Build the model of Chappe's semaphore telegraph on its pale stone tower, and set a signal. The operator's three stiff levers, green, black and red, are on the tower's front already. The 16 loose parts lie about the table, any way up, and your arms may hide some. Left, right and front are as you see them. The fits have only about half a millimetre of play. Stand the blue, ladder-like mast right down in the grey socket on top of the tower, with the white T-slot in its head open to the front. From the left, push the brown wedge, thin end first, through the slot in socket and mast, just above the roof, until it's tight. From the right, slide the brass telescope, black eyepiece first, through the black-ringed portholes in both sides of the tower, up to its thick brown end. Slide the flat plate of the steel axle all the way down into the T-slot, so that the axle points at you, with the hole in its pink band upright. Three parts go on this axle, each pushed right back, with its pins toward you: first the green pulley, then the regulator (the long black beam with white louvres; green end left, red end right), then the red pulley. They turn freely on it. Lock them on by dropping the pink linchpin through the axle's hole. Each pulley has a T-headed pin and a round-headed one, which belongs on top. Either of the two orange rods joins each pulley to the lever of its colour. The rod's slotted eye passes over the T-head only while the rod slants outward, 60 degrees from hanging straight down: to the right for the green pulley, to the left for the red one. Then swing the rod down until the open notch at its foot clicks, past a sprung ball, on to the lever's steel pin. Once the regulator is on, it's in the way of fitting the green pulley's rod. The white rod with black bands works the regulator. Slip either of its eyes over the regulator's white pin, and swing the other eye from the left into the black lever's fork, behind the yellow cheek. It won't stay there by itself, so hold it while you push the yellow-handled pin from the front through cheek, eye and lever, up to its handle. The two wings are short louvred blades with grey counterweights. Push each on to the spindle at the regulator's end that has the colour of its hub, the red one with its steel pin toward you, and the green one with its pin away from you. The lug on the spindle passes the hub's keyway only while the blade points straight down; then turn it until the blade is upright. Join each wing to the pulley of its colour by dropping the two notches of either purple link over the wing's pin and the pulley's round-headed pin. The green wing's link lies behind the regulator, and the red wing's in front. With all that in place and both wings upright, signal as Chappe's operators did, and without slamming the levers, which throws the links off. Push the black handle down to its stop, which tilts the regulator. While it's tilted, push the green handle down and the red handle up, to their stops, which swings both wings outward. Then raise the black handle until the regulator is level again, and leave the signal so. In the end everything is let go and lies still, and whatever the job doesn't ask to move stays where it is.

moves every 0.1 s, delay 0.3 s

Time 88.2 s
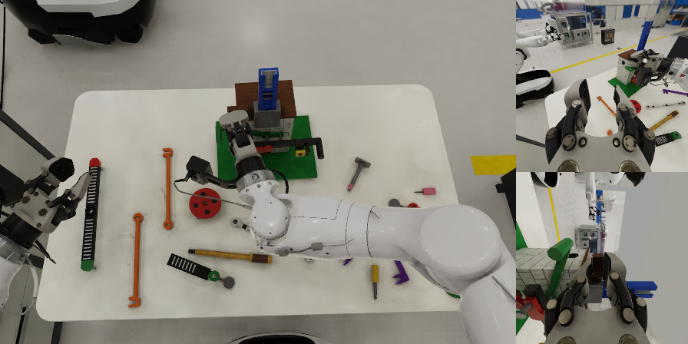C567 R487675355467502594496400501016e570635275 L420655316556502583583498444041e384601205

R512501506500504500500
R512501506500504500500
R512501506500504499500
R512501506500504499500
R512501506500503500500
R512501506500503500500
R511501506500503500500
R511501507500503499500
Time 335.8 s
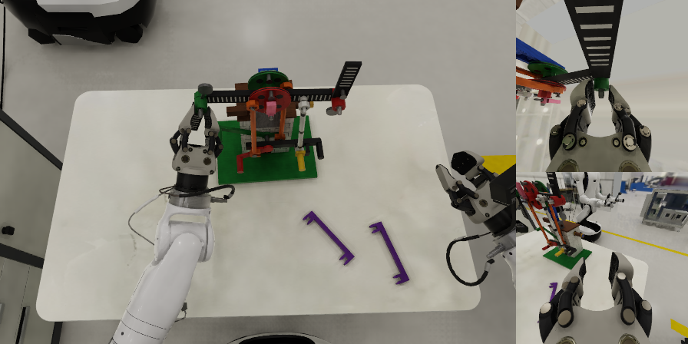C567 R586663321445502584583498555039e648613212 L474648342513454588405467497023e434682215

L502499499500500519490e484493500
L501500499500500519490
L501500499501500519490
L502499499501500519490
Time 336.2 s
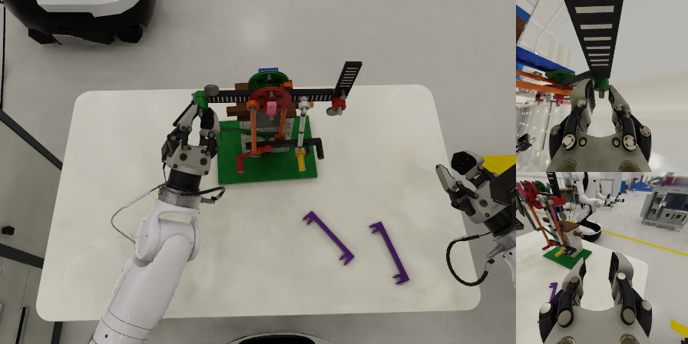C567 R586663321445502584583498555039e648613212 L474648342524460588417444497023e427679216

L502500499500500519490
L502499499500500520490
L502499499500500519490
L502499499501500519490
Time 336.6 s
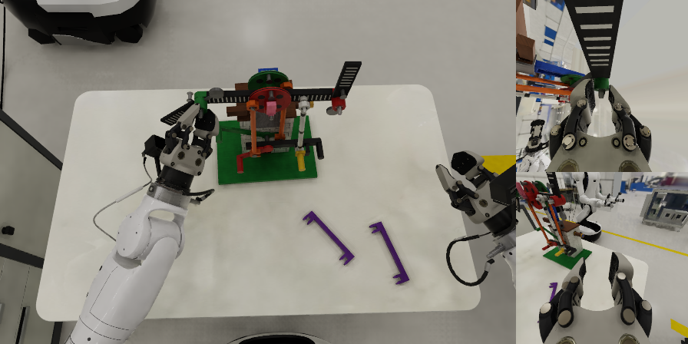C567 R586663321445502584583498555039e648613212 L474649342534468589435424498023e419675216

L501500499501500519490
L501500499500500519490
L501500499500500519490
L501499500501500520490e491490505
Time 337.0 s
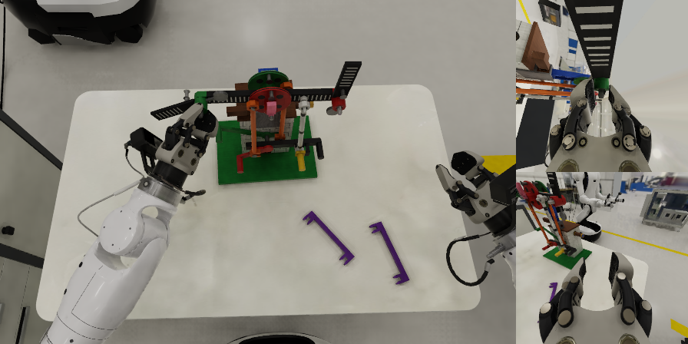C567 R586663321445502584583498555039e648613212 L474649342541480589459409498023e412670218

L501499500501500520490e492490506
L501498500500500519490
L501499499500500519490
L501499499501500519490
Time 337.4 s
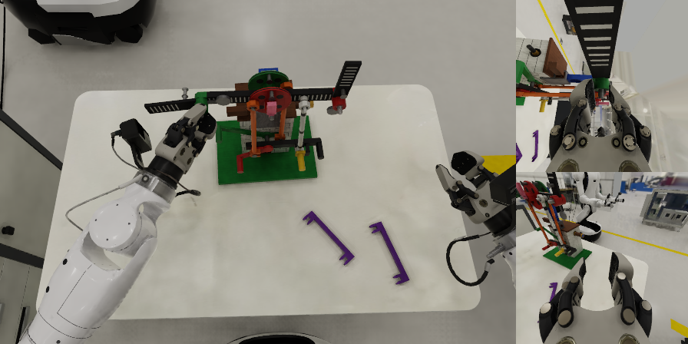C567 R586663321445502584583498555039e648613212 L474649342545494589487401500023e406664220

L501500499501500519490
L500499500501501519490
L500499500501501519490
L501499500501500519490
